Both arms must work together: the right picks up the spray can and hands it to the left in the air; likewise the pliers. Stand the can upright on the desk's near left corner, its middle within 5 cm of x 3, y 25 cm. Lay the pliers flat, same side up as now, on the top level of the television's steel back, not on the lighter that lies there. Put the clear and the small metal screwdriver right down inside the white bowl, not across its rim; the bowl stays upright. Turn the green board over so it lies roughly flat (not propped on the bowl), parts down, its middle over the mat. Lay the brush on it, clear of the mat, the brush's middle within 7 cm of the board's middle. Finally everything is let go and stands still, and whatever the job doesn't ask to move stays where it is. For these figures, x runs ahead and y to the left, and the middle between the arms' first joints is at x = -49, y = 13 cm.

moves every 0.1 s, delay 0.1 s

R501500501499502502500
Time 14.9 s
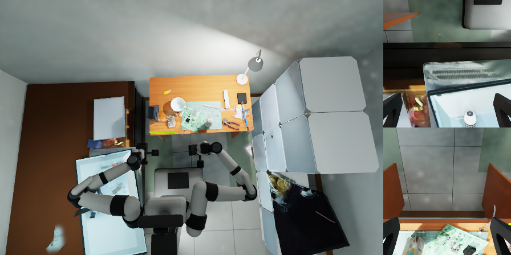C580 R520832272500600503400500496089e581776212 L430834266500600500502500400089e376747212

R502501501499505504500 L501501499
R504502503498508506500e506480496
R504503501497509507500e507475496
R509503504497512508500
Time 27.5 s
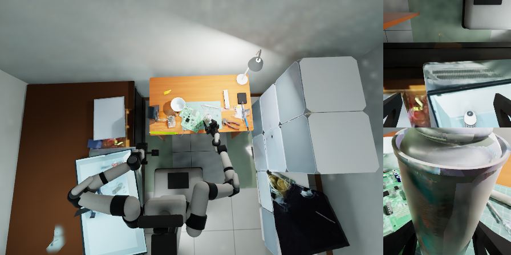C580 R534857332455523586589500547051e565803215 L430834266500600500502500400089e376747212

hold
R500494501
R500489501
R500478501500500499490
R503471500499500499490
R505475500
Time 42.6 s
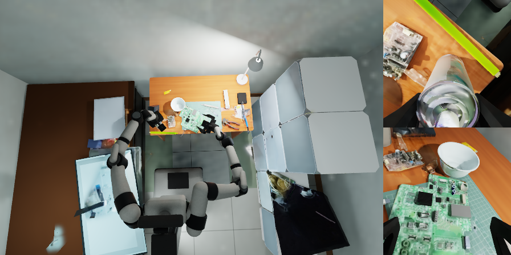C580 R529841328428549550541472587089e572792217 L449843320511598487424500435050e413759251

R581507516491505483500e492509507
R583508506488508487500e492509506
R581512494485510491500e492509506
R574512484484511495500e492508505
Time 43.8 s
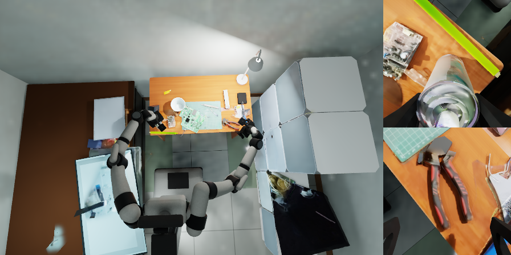C580 R592851316454582535560500580089e566798221 L449843320511598487424500435050e413759251

R499498501
R499498501
hold
hold
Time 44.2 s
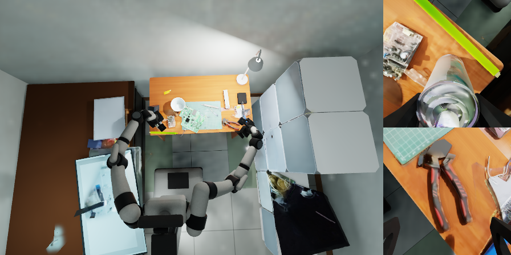C580 R591851316454582535560500580089e566798221 L449843320511598487424500435050e413759251

hold
hold
hold
R499501502501501501491 L500500500500500500540
R498504504502502502491 L500500500501500500540
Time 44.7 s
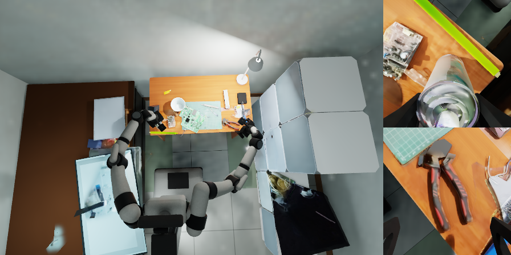C580 R591850316453581535560500580086e566799222 L449843320511598487424500435054e413759251

R494510509503506503495 L499500500500500500536
R492516512504508504500 L498500500500500501515
R491521512503506503500e495502506
R493522508502503502500e497498508
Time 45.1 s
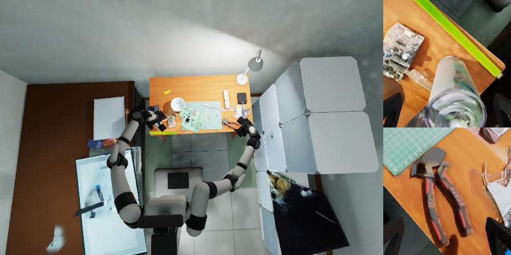C580 R589857319453578541567501574080e563800223 L450843320512598487424501435089e413759251

R494517507 L498500500
R499505507
R496505507
R496509506
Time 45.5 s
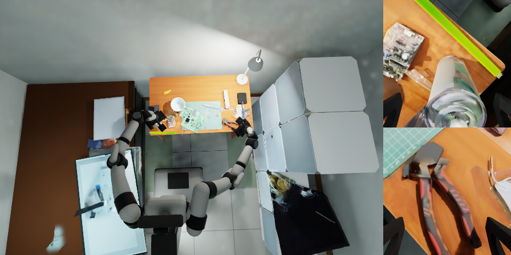C580 R588861321452577542567501574080e562799226 L450843320512598487424501435089e413759251

R496510504
R496508504
R498504504
R498503504
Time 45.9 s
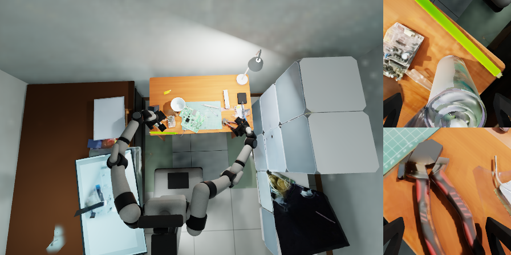C580 R586865322452577542567502574080e561798229 L450843320512598487424501435089e413759251

R498504504
R498505503
R498504503
R498503503
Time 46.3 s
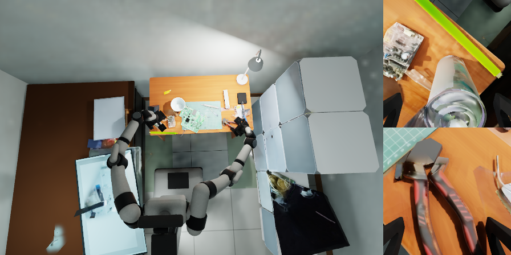C580 R586866322452577542567502574080e560797231 L450843320512598487424500435089e413759251

R498503503
R499502503501500499460
R499502502501500499460
R499501502501500499460
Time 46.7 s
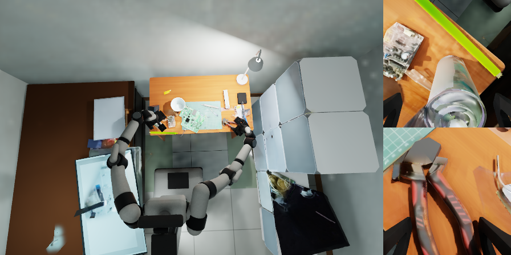C580 R586866322452577543568502574045e560796232 L450843320512599487424500435089e413759251

R499501502501500499460
R499501502501500499468
R499500502501500499469
R499500502501500499469
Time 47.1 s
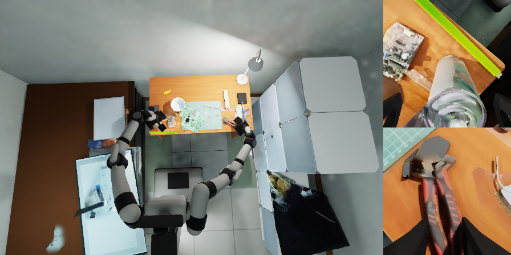C580 R586866323452577543567500574032e560796232 L450843320512599487424500435089e413759251

R500501500500500499469
hold
hold
hold
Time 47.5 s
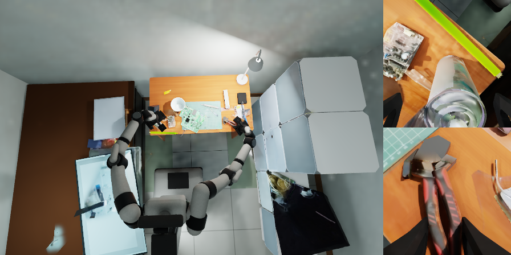C580 R586866323453577543567500574032e560797231 L450843320512599487424500435089e413759251

hold
R501498499 L500496500
R501495499 L499492500
R500489500 L498482502
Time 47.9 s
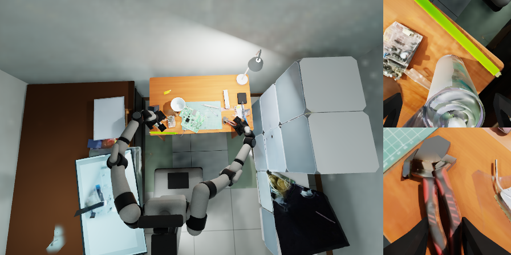C580 R585866323453577543567500574032e560797230 L449842320511599487424500435089e413759250

R500483501 L498475504
R502478500 L498470505
R503474500 L498469505
R503475500 L498469505
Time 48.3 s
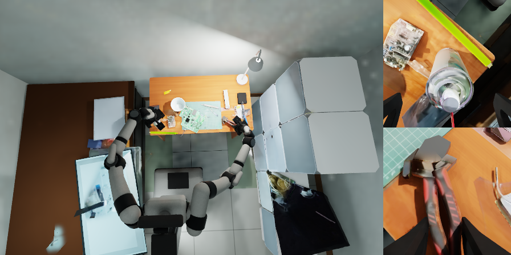C580 R584861323453577543568500574032e561800226 L448832321510599487424499435089e411754250

R503478499 L498470505
R502482499 L499478503
R502485499 L501485502
R502490499 L501494500
